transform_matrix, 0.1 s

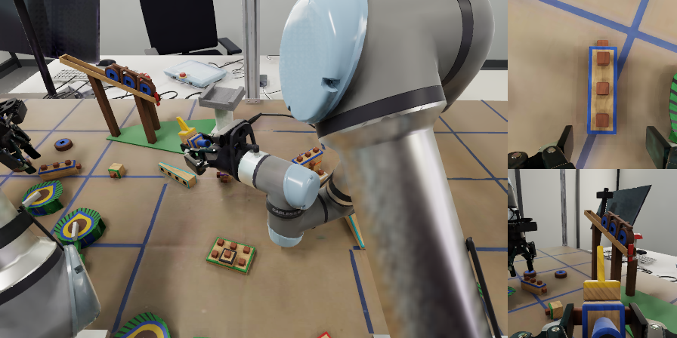R 485 126 178, 61 79 -11, 80 -61 3, 53. L 539 606 61, 10 -24 -97, -92 -38 0, 68. Camera -67 -31 587, 74 2 -67, 2 -100 -1
right matrix: 0.040 0.795 0.605 0.485 0.102 -0.606 0.789 0.126 0.994 0.030 -0.106 0.178; gripper: 0.053
left matrix: 0.369 -0.924 0.097 0.539 -0.892 -0.381 -0.243 0.606 0.261 0.003 -0.965 0.061; gripper: 0.068

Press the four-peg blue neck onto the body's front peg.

right matrix: 0.040 0.795 0.605 0.485 0.102 -0.606 0.789 0.126 0.994 0.030 -0.105 0.178; gripper: 0.014
left matrix: 0.347 -0.933 0.091 0.547 -0.901 -0.359 -0.243 0.602 0.259 0.002 -0.966 0.044; gripper: 0.054
